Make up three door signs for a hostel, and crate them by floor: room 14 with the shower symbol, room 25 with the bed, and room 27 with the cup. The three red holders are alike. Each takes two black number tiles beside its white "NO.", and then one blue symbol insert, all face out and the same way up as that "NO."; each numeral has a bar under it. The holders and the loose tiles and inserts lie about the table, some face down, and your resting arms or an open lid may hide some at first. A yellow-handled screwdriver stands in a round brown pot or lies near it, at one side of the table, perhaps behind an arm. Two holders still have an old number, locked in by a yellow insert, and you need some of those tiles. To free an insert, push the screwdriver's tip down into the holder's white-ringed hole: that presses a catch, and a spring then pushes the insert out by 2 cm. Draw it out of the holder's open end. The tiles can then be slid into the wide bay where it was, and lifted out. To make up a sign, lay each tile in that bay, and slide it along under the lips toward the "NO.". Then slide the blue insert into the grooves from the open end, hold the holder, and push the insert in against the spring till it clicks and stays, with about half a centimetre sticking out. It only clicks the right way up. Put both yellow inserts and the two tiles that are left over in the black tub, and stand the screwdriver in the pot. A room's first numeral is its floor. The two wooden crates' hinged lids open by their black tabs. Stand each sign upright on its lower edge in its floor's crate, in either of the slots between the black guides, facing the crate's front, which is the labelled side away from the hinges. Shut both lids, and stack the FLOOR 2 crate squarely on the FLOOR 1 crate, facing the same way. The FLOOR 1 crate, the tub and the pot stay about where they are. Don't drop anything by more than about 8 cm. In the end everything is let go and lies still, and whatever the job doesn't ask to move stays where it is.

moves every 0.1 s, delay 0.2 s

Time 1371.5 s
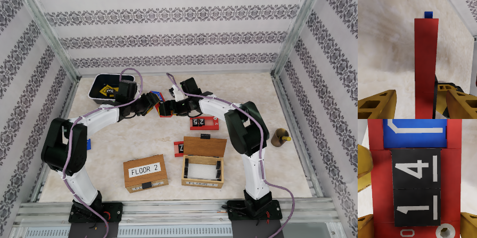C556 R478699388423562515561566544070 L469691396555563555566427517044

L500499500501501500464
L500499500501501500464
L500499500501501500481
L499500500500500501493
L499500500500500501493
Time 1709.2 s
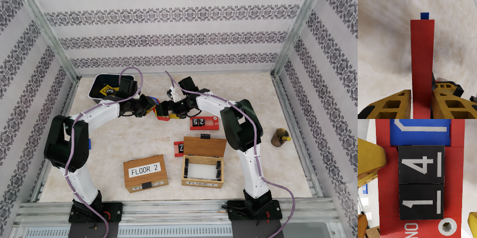C556 R477700385420561500556573539091 L466696395550573547567433531016

R527489493495501498500 L501498500
R521495492494501497500 L501498500
R517500494494502497500 L501498499
R515501495494503497500 L501498499
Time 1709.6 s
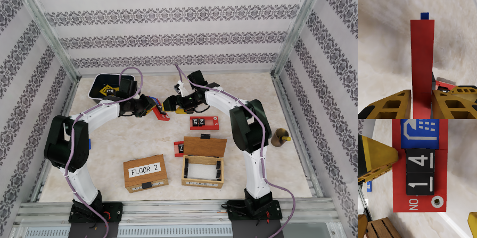C556 R485693387420560502556573539091 L466696395550573547567433531016

R510501496495502498500 L501498499
R506503495495502498500
R502506494495501498500 L501498500
R499508494495501498500 L501498500
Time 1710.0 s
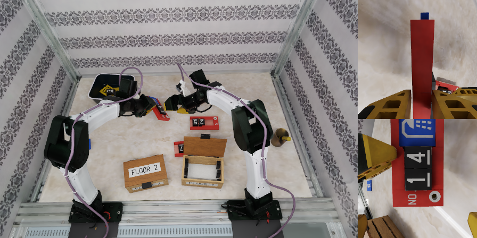C556 R486693387420560502556573538091 L466696395550573547567433531016

R498509495495501498500 L501498500
R498510495495501498500
R498510495495501498500
R499510495495501498500
R500510496495502498500
R500510496495502498500
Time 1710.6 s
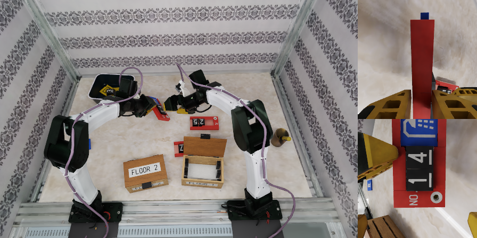C556 R486693386420560502556573538091 L466695395550572547567433531016

R500510497496501498500
R501509497497501498500
R501508498498501498500
R502508499498501498500
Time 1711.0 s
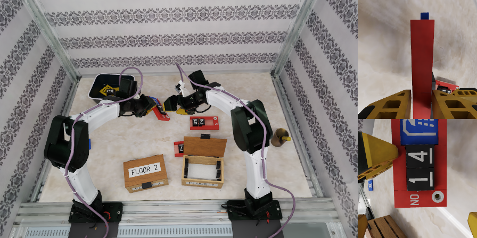C556 R485693386420560501557574537091 L466695395550572547567433531016

R501506500
R501505501
R501505501
R501504501
